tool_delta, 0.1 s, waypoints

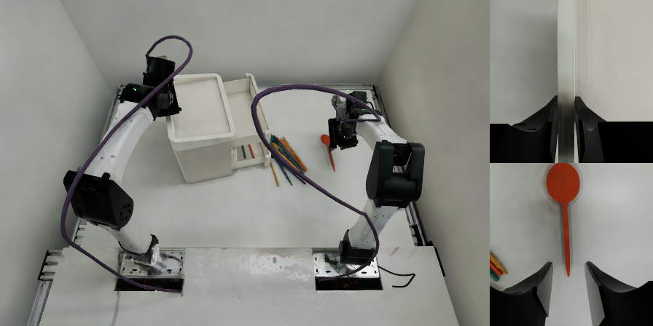R 337 870 572, -2 92 40, 100 -1 7, 34. L -239 687 591, -18 70 69, 97 0 24, 15. Camera 950, 0 87 50, 100 0 0

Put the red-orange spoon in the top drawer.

R498494526502500499501 L497500506499499500485
